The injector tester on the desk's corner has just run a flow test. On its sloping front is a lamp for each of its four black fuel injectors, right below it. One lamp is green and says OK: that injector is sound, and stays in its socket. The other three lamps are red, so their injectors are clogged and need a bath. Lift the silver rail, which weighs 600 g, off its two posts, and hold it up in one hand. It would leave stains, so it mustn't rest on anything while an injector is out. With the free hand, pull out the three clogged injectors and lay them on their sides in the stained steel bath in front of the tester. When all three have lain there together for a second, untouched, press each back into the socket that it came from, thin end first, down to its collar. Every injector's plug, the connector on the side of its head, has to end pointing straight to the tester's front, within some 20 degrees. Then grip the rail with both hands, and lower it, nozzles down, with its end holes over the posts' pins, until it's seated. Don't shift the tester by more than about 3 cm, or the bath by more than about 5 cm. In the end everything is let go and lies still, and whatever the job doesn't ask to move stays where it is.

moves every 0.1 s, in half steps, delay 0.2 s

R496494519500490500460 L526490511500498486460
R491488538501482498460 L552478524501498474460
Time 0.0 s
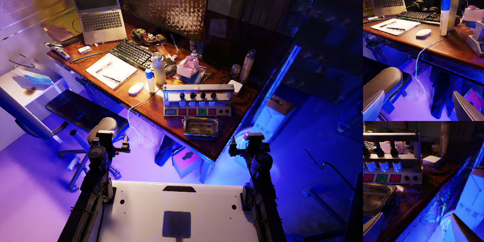C556 R568682357493521597600501507088 L425692360501529596600502498089

R485474539507480497472 L543466525507494473464
R486460541511478498491 L544454528511490466483
R487464547509476497500 L554458530506492463494
R487468540509480497500 L547460528508494467500
R485468539509478497500 L547458528508492467500
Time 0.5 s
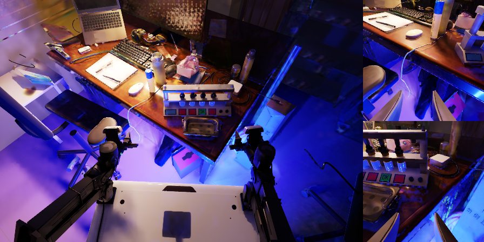C556 R566681367478525594598503522046 L439688366507530595598480499039

R488470545509476497500 L555460529506494463500
R488474538507480497500 L548464526506494467500
R488472538508480496500 L549464524506494467500
R486476544505478496500 L557464527505494465500
R489480536504480498500 L549468524506496467500
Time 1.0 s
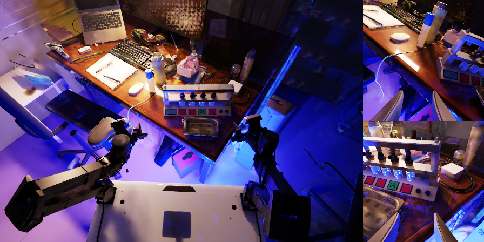C556 R564678376465523591593502536046 L451682371510527596591460502039

R493484517506488499500 L549468524504496466500
R497492505504496498500 L557466527502496465500
R499494502 L549470524503496468500
R499494502 L549472524503494468500
R499494502 L558470526502494465500
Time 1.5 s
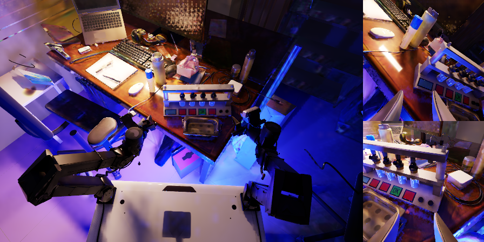C556 R562676381458523588590501543046 L465674378514523596577436504039

R502494501 L550470523503496471500
L550474523503496468500
L559474524502496465500
L552478519502498470500
L552482519502496470500
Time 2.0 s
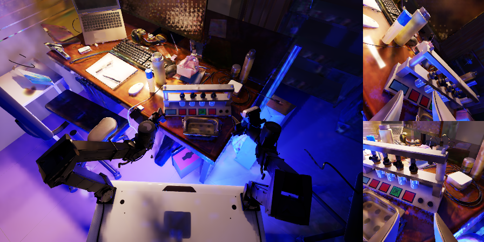C556 R562675381458522588590500543046 L477669383516519597561421505039

L561486521502496465500
L556488517503498471500
L557488516503496471500
L563492517501496467500
L559494514502498470500
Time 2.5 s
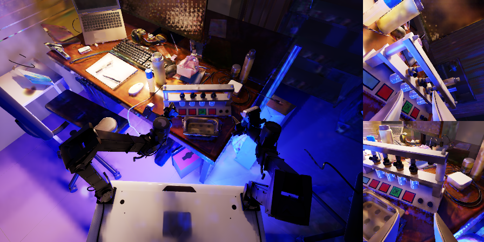C556 R562675381458522588590500543046 L491667388517514598541409506039

L559496514502496470500
L566494517502496465500
L560496515502498470500
L557498516502496470500
L556496517501496471500
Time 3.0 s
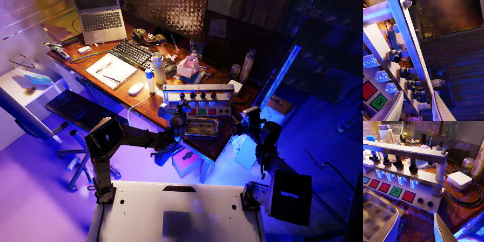C556 R562675381458522588590500543046 L506667392518509598518402506039

L551498514501498474500
L536498511501498481500
L521502515501500488500
L512500521502500494500
L508500523
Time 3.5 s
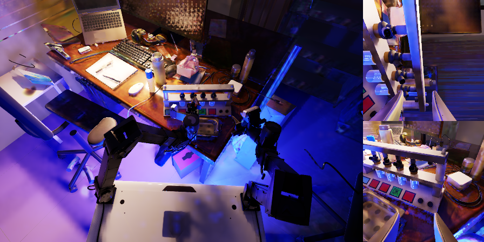C556 R562675381458522588590500543046 L516667396516506598501400506039

L509500518
L510498514
L510498514
L507500515500502497500
L507502515
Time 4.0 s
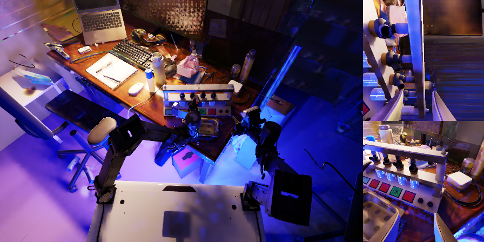C556 R562675381458522588590500543046 L517668401515505599499400505039

L508500510
L507498505
L504498501
L504498501
L504498501
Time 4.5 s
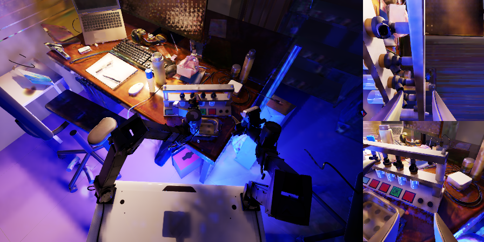C556 R562675381458522588590500543046 L517669403516505599498400506039

hold
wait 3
L506494523
L511490544501500498500
L508494537
L505500531
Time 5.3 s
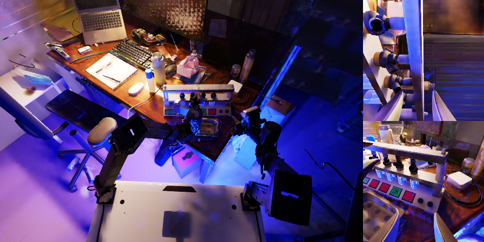C556 R562675381458522588590500543046 L519667408516504599497400505039

L508502527
L505502528
L503502517
L504500512
L504500512
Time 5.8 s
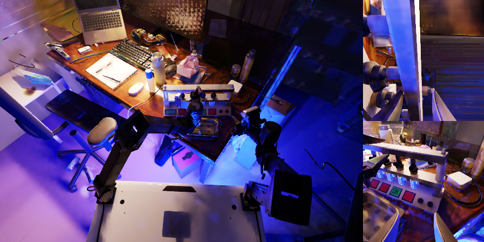C556 R562675381458522588590500543046 L520667414516505599498400505039

L501502516
L501502516
L504500515
L504500515
L501500508
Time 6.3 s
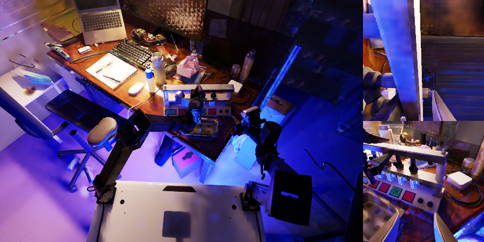C556 R562675381458522588590500543046 L521668417516505599498400505039

hold
hold
hold
hold
R500500500500500500489 L502498501501500498462
R500500500500500500489 L502498501501500498462
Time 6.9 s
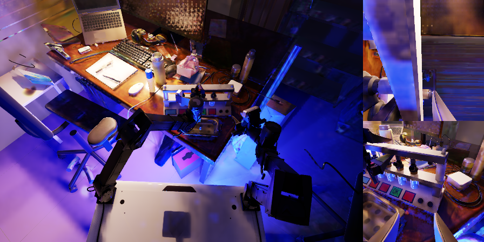C556 R562675381458522588590500543043 L521668418516505599498400505031

R500500500500500500495 L500500500500500500478
L500494500501500498484
L500494500501500498484
L500494500501500498484
L500482500
L500470500
L500452500
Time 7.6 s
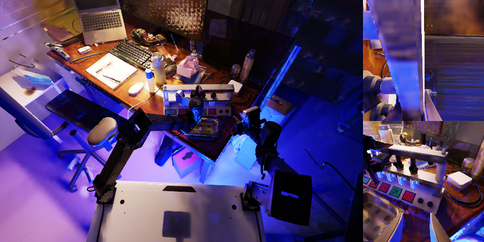C556 R562675381458522588590500543035 L521669419516505599498400506017

L500432500
L498406499507500497490
L498384499509500494490
L498382499511500488490
L490380498511498488490
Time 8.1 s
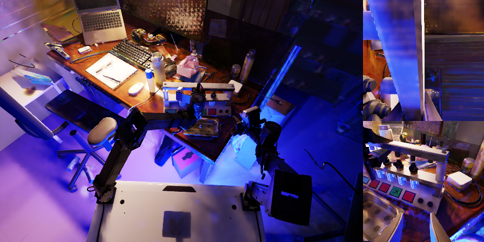C556 R562675381458522588590500543035 L521660419516510598503401510017

L481384496510498490490
L478392497510498490490
L453406497511498488490
L431422498510498490490
L418434499510498490490
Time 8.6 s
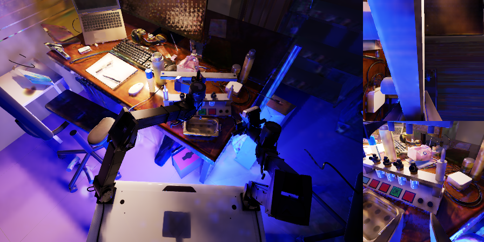C556 R562675381458522588590500543035 L519647418517510598503400509017

L415444499510498490490
L416448498511498488490
L423446495512500486490
L450444495515500486490
R472500509502504501500 L446444497515500486490
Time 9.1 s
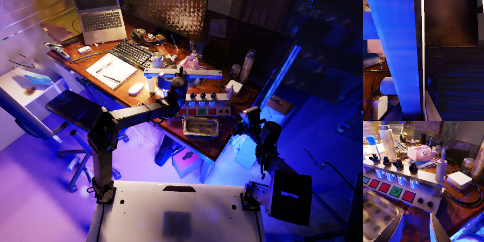C556 R562675381458522588590500543035 L499645419516512598504401512017

R443500519504508501500 L436448494514502488490
R434498525506514502500 L420446496514500488490
R463496518505514503500 L440444499515496486490
R466494518505514503500 L445444498516496487490
R451496522505514503500 L440448495515502489490
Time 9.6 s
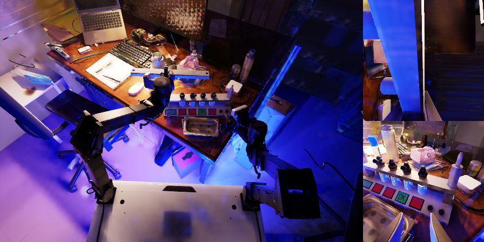C556 R550675384462521590592498539035 L484644419516512598503401512017

R436494526508514503500 L423448495515500489490
R462490520508514503500 L441446498515496489490
R465488519507514505500 L445448498515498489490
R450490523507514505500 L443452494514502490490
R436492526507514505500 L425452496514500490490
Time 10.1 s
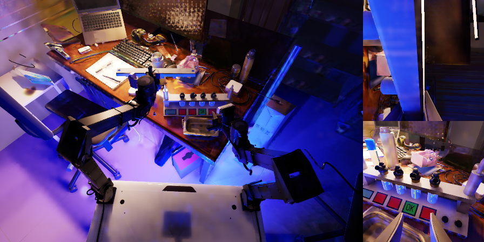C556 R539676388469518593595497532035 L471643418516512598501401512017

R461492517507512505500 L443450497516498491490
R461490517507514505500 L446450497516500491490
R448492522507514505500 L443452494515504493490
R435492523507514505500 L426450495515500493490
R463494515507512505500 L443450497517496493490
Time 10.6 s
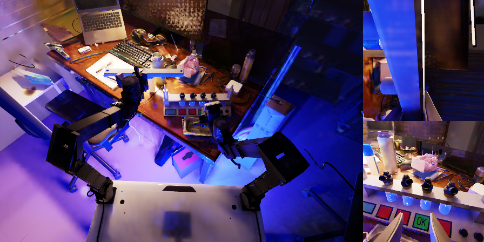C556 R524675393476515596597496525035 L457643418518513597500401513017

R463492515507512505500 L448452498517500493490
R449492521507514505500 L445452496516504494490
R434494522507514505500 L427448496518500495490
R461496514505510503500 L446448497518498495490
R470500518503510502500 L480452498518500495490
